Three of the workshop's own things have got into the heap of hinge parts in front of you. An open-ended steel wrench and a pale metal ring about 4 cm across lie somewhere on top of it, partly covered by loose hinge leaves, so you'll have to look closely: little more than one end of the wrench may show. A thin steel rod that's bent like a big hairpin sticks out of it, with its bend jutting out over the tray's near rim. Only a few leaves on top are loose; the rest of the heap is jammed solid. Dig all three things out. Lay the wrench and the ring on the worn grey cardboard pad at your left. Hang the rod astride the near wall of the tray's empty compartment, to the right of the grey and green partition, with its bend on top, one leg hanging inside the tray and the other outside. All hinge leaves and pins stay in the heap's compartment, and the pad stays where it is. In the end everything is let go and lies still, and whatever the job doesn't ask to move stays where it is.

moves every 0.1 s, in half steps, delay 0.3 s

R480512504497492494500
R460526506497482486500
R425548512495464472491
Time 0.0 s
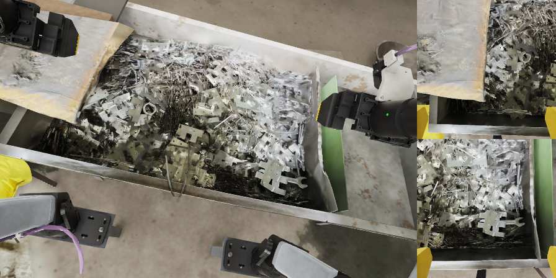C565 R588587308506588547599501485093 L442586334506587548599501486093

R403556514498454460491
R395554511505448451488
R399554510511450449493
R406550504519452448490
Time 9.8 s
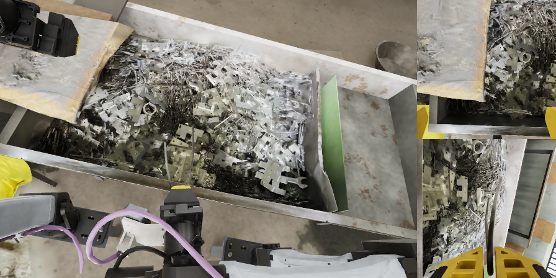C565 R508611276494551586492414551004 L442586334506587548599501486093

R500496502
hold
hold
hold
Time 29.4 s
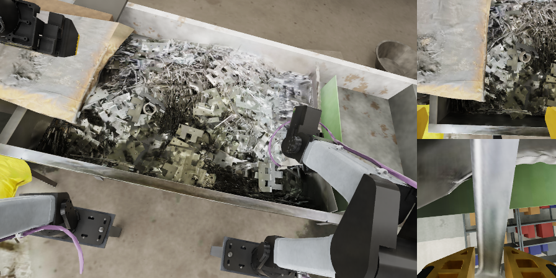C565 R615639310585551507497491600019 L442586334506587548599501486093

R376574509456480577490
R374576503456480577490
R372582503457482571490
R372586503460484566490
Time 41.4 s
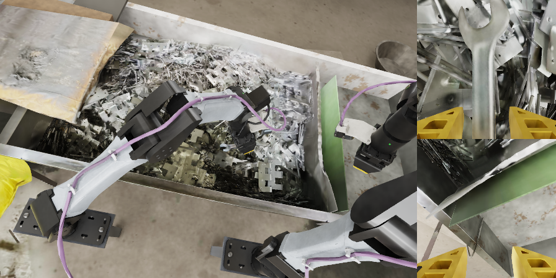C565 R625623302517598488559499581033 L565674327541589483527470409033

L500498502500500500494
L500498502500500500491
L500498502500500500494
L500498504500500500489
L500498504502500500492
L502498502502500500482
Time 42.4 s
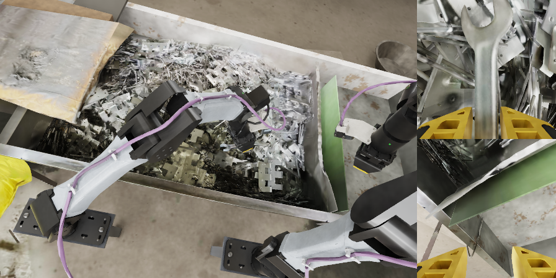C565 R625623302517598488559499581033 L564675327541589483528470409018

L502488502
L502478500
L500458500
L498438500
L485406510512494499490
L472378519524490498490
L457348529534484497490
L454326541542480494490
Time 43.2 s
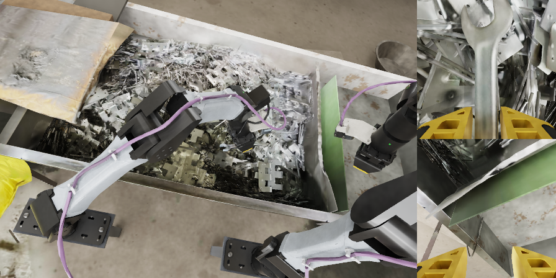C565 R625623302517598488559499581033 L564674327540590482528470409018

L456334547543480492490
L456356547543480492490
L460388540538482494490
L463406534532484497490
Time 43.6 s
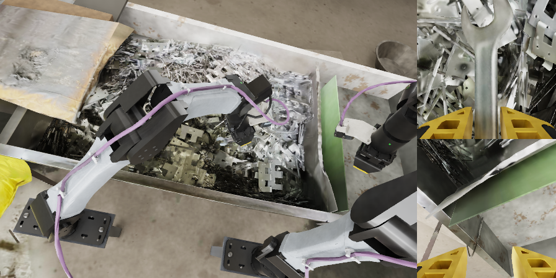C565 R625623302517598488559499581033 L558659328540592494533480408018

L475422529526486495490
L481430526523488494490
L486438520519490494490
L492444517515492492490
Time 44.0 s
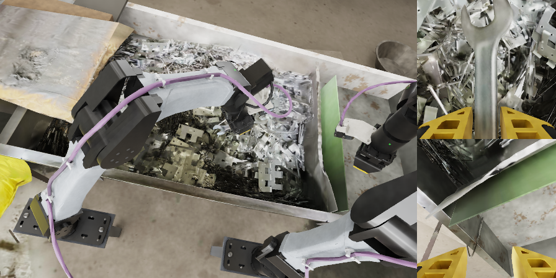C565 R625623302517598488559499581033 L553647332540591509538492408018

L495444515515494490490
L495446513513494491490
L495446515513494491490
L497444514513494491490
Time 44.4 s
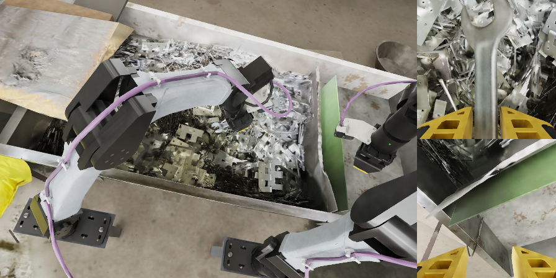C565 R625623302517598488559499581033 L551645333539591512540495408018

L499446514513496491490
L501458510509496491490
L501478506506498495490
hold
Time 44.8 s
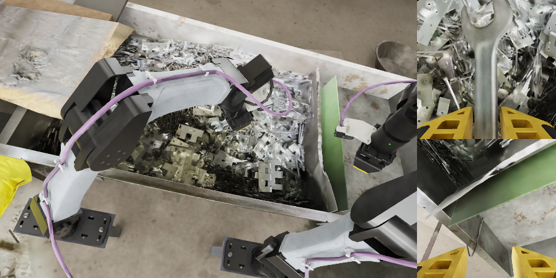C565 R625623302517598488559499581033 L551644334539591514540497409018

L498510500
L500512498
L500510498
L500510498
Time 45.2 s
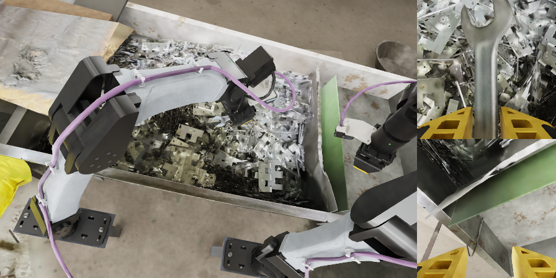C565 R625623302517598488559499581033 L551637335543588519542499409018

L500510498
L500510498
L500508498
L500508498
L500508500
L484500516498496502490
L467492533498492500490
L434474565498484500490
L408458586498476500490
L389444592498474500490
L386428588500476498490
L387412578504478496490
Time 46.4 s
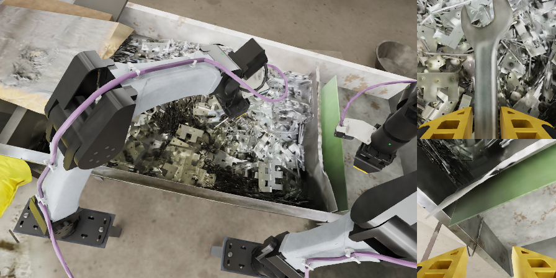C565 R625623302517598488559499581033 L547637340541589521546499411018

L387402572505480491490
L382406562507480491490
L379414556505480491490
L376426549503480492490
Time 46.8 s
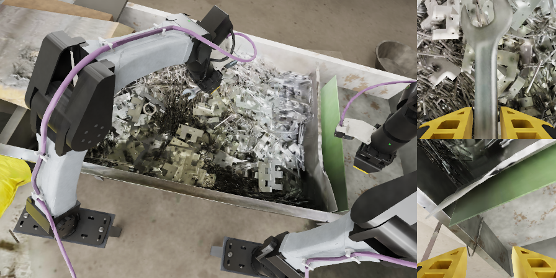C565 R625623302517598488559499581033 L527636358534591526563499422018

L373434541503482492490
L371438533503482492490
L370440527505482491490
L369446517505480493490
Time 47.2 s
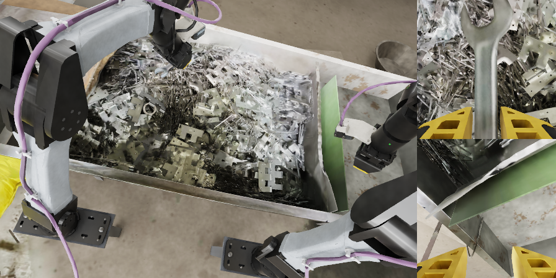C565 R625623302517598488559499581033 L501629373528590534577499437018

L368456509505480493490
L367468497501480494490
L364474492501480494490
L366474485503480494490
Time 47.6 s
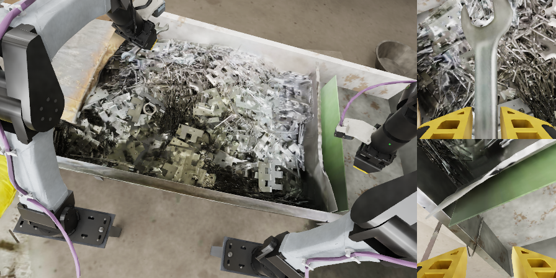C565 R625623302517598488559499581033 L476625381522589540587500452018

L367474479505480493490
L371476475507480493490
L373478473509482493490
L376488468512482495490
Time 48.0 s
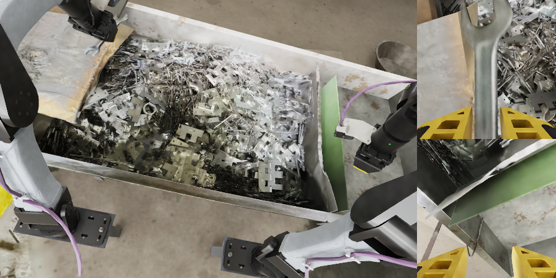C565 R625623302517598488559499581033 L450626381515590542595499469018

L378496466512482495490
L392504467512484497490
L405506471514486497490
L446514483516494498490
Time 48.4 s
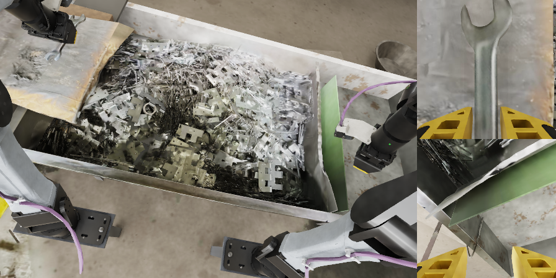C565 R625623302517598488559499581033 L424628376508590543599497487018

L480516498516502498490
L505510512516508498490
L514500521518512498490
L514496521516510498490
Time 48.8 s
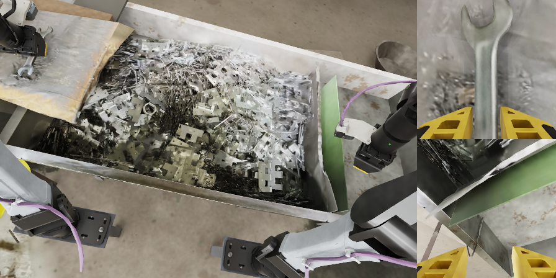C565 R625623302517598488559499581033 L407637369503591542600497501018

L517500512510510499490
L519500506506510497490
L518500502504508496490
L518500500502508496490
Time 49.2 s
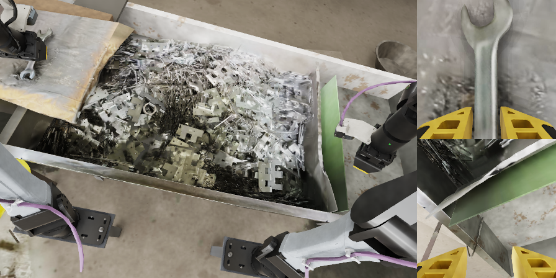C565 R625623302517598488559499581033 L406639370502588547600498500018

L518502498502508496490
L518502498502508496490
L518500498502508496490
L518502496500508496490
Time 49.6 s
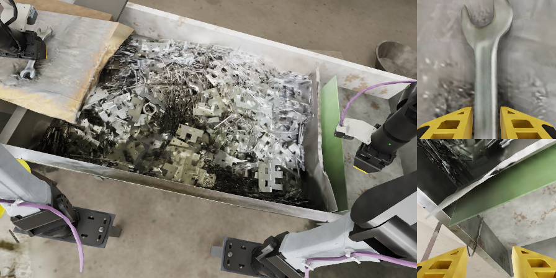C565 R625623302517598488559499581033 L406639371502587549600498500018

L518502496500508496490
L516502496498506496490
L514502495498504496490
L510502495
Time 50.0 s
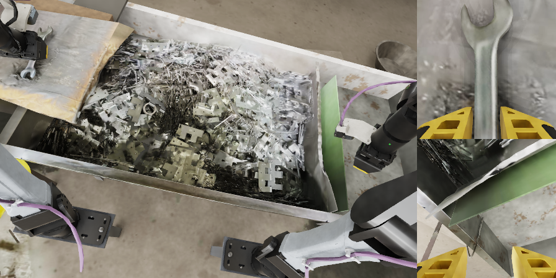C565 R625623302517598488559499581033 L406639371502587550600498498018

L508502495
L506502495
L506502495
L506502495
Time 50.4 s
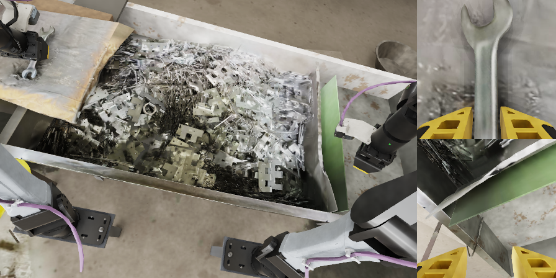C565 R625623302517598488559499581033 L407639371504586550600497497018

L504500496
hold
hold
hold
hold
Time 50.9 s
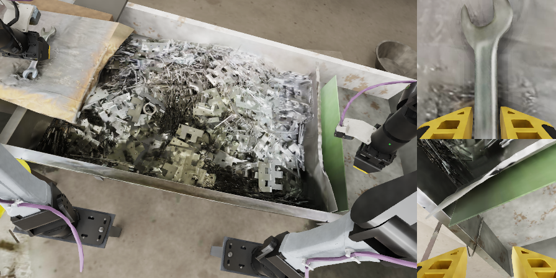C565 R625623302517598488559499581033 L408639371505587550600497496018

L498500498498498500519
L498500498498498500519
L498500500500498500516
L494498503
L494484503
L494470501
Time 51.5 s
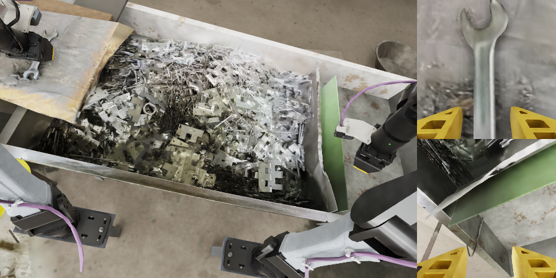C565 R625623302517598488559499581033 L409639371505587549600496496035

L498442498
L498414500
L530408499509502507500
L560412498515504513500
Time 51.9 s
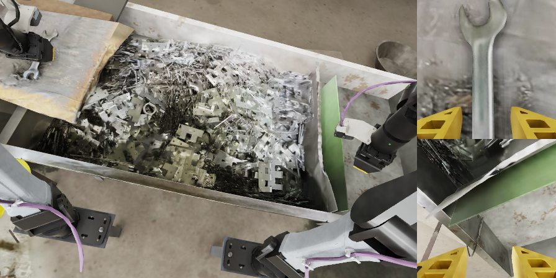C565 R625623302517598488559499581033 L409639369506588547600495496036

L601436488516508516506
L619464480514506521506
L619482482514502523507
L612480493521498526505
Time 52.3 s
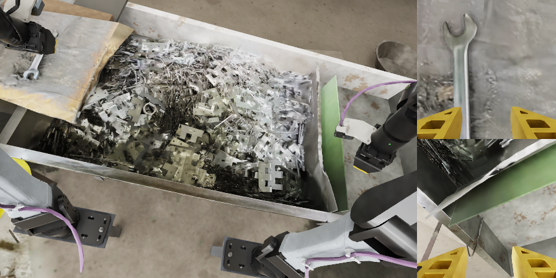C565 R625623302517598488559499581033 L415629368507588548600496493036

L602480498527494527506
L594482498531492527500
L586498493533492527500
L577512490533492525500
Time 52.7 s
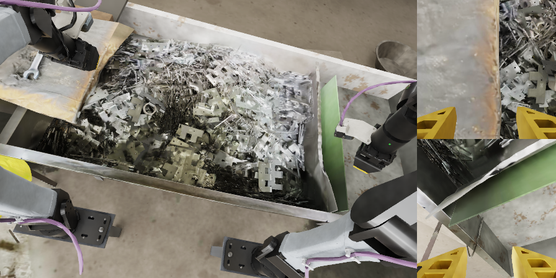C565 R625623302517598488559499581033 L444627359507588547598503478046

L570530481535494525505
L566540477539494524505
L564546475543494524500
L568546479544494522500
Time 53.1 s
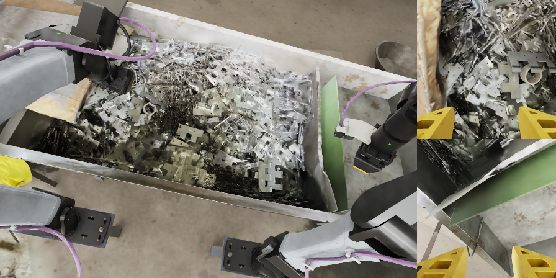C565 R625623302517598488559499581033 L464633350501587550594516470049

L560542498546492515500
L552546513543490512500
L524556542537486506500
L508558563532484501500
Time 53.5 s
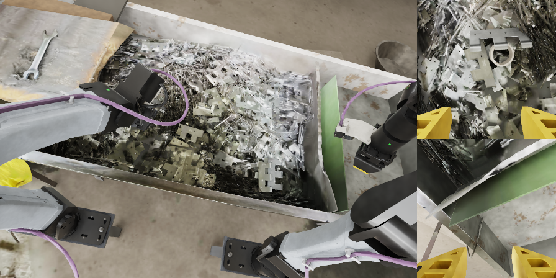C565 R625623302517598488559499581033 L478647337495583556587531461053

L500546576530484495500
L494536581527486493500
L493518571526488495500
L494508559524490496500
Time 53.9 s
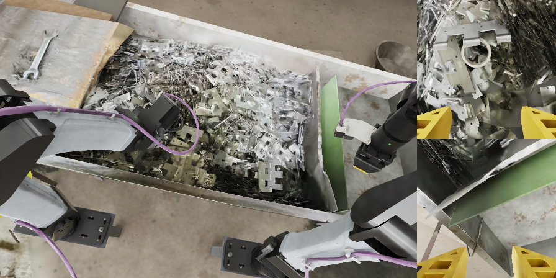C565 R625623302517598488559499581033 L484660336491579561584539462053

L496496545522492498500
L494492539518492498500
L489492533516492500500
L487494529514492501500
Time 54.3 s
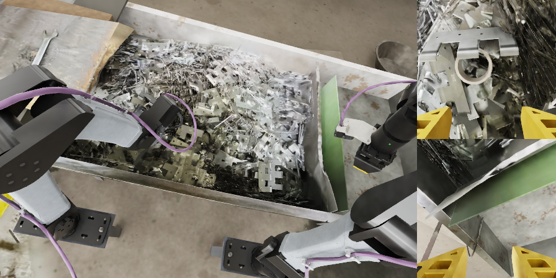C565 R625623302517598488559499581033 L484666342491576564585539466053

L487494527514492503500
L487496525512492503500
L488496523512492503500
L492492519510494501500
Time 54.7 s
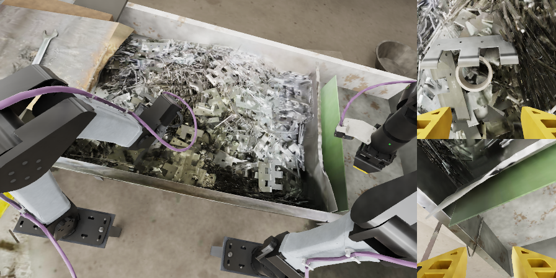C565 R625623302517598488559499581033 L484665343492575566586539466053

L497492512508496499500
L499494506
L500498502
hold
